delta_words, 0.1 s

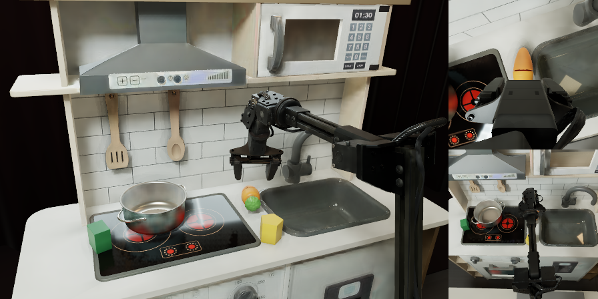R 64 325 660, -3 96 27, 100 2 6, 50. Camera 407, 1 39 92, 100 -2 0

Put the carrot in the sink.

R left 1 down 11 away 6 tipnear 1 cw 1 tipright 1
